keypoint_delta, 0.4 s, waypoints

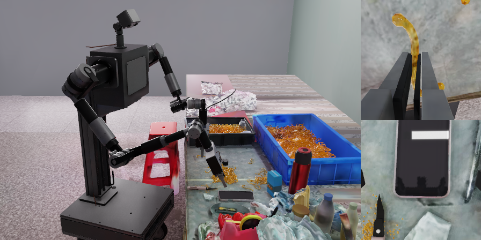R 197 804 1415, 43 90 -1, -2 0 -100, 82. L 120 840 1750, 0 100 0, -26 0 -96, 4. Camera 896, 0 34 94, 100 0 0

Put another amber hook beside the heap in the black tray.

R500503500497501501496502501 L549441623494500507502500493
